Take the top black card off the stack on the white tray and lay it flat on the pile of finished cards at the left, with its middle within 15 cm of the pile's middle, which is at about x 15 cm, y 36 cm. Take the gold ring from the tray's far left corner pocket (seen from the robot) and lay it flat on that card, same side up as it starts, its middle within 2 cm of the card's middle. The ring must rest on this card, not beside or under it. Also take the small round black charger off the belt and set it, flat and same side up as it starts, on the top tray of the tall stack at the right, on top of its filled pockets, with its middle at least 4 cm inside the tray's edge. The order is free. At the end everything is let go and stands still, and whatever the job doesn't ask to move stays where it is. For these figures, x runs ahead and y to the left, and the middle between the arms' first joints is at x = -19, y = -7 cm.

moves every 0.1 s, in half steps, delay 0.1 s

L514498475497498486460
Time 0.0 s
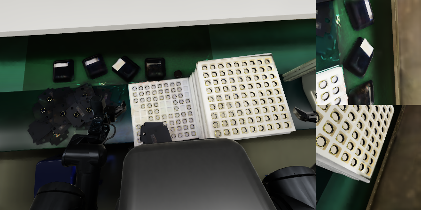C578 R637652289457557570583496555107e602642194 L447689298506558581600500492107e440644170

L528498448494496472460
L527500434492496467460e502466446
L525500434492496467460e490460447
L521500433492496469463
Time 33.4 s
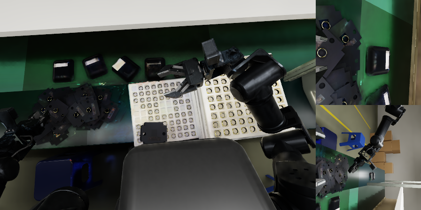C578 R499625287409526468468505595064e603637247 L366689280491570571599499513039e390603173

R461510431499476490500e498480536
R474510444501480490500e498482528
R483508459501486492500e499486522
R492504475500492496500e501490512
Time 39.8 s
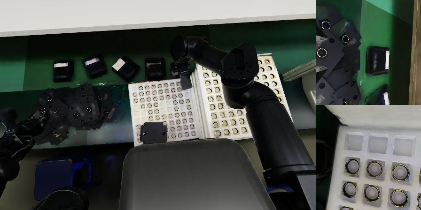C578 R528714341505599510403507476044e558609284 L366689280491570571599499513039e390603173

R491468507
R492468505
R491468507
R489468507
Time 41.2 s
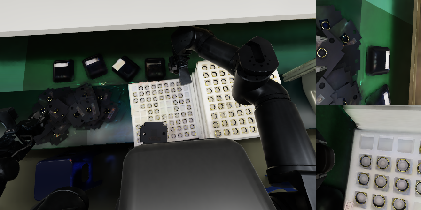C578 R525705342504599510403507476044e564606286 L366689280491570571599499513039e390603173

R481502479499504508490e534508498
R480498471497506510490e542510495
R478492466497506510490e547512493
R476484464499506510490e553512490
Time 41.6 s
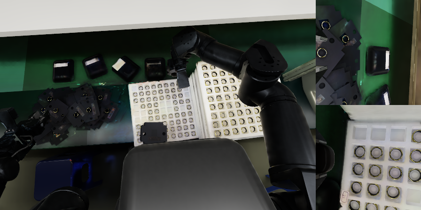C578 R522704337499599510402501480044e572608285 L366689280491570571599499513039e390603173

R477474462499508512490e559514486
R481464461499510512490e563512482
R489452459499512512490e570512479
R495442458499514512490e572510475
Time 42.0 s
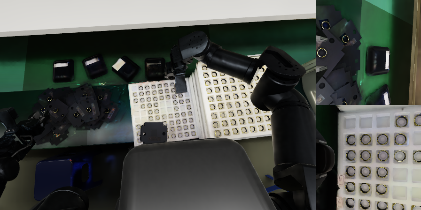C578 R518697330493599511401495487044e584610282 L366689280491570571599499513039e390603173

R503432458501514510490e574508471
R513424457501512508490e572504469
R521416453502512506490e573502465
R531414450502514504490e571498463
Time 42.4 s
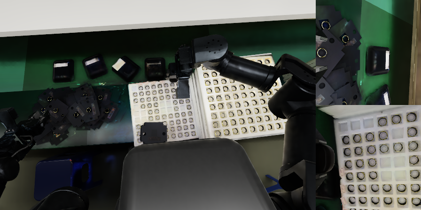C578 R521681321490599513401490497044e598611276 L366689280491570571599499513039e390603173

R536416446502512502490e567494460
R544418445502510500490e563492460
R546422441502508498490e559490460
R548428439502506496490e553488461
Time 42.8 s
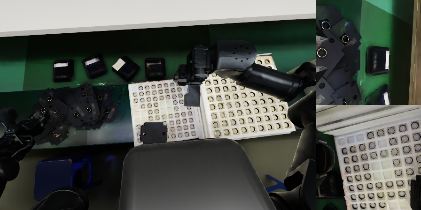C578 R530664310492599515401491505044e611610268 L366689280491570571599499513039e390603173

R544438441502506494490e544488465
R542446445503504492490e538486469
R536456448500502494490e532486474
R529464458500502494490e526488478
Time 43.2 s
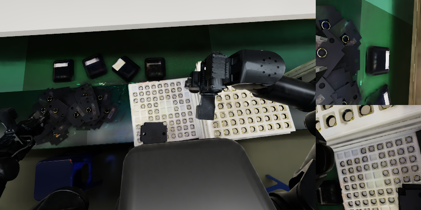C578 R538652299497599517400496508044e619607262 L366689280491570571599499513039e390603173

R522474469e517492483
R511486481e511496489
R507496492e504498496
hold
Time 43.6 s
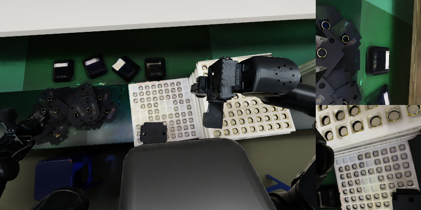C578 R542649295499599517400498508044e622606259 L366689280491570571599499513039e390603173

hold
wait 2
R510506507498500496490e502490502
R542520529497496490490e514462503
R583532554495496488490e528432496
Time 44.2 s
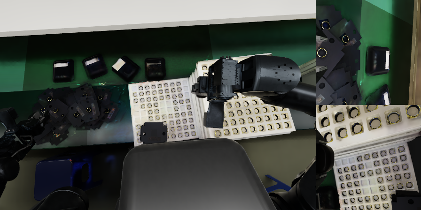C578 R544651296501599515400500506044e624602258 L366689280491570571599499513039e390603173

R616528564493504487490e537418486
R622516556491508489490e534426478
R590502538494508496490e521452481
R541496521e511478491
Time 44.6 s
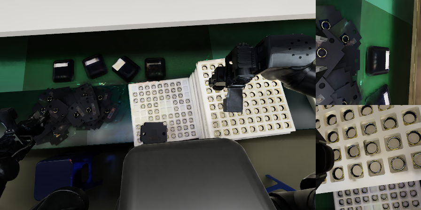C578 R565656306507599509401506508044e629591256 L366689280491570571599499513039e390603173

R512498507
hold
hold
hold
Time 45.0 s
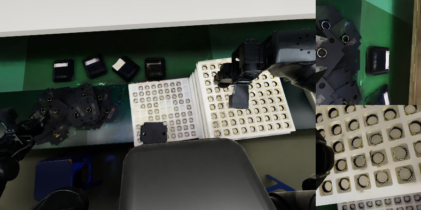C578 R566655306507599509401506509044e630589255 L366689280491570571599499513039e390603173

R500508500
R500516500
R500518500
R500516498
R500512498
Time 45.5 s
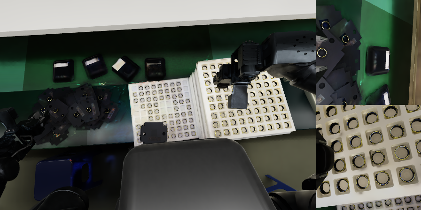C578 R566658307507599509401506509044e630589255 L366689280491570571599499513039e390603173

R500512500
R500508500500500498523
R498504498500500498523
R498502498500500500517
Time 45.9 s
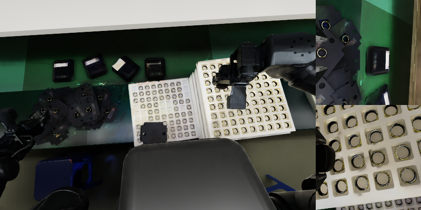C578 R566659307507599509401507509062e629590255 L366689280491570571599499513039e390603173

R500502498500500500505
hold
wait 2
R500490500500500500509
R500476500500500500509
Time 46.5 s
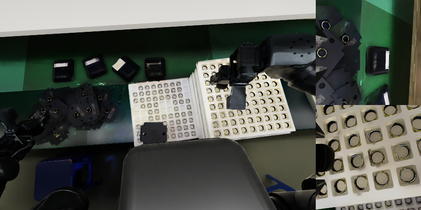C578 R566659306508599509401507509069e630589255 L366689280491570571599499513039e390603173

R500468502500500500506
R500474504
R498474504502500500505
R498470504502500500505
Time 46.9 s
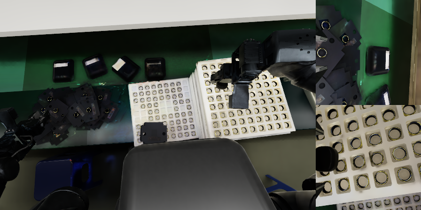C578 R566654306508599508401507509076e630588255 L366689280491570571599499513039e390603173

R500466504
R500464504
R500468504
R500482504
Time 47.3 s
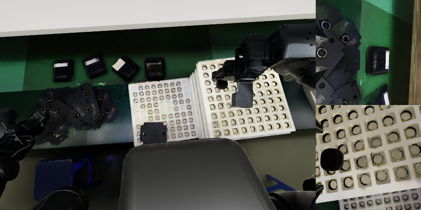C578 R566648306508599508401507509079e630587255 L366689280491570571599499513039e390603173

R500492502
R500496502
R500496502
R500496502
R500496502
hold
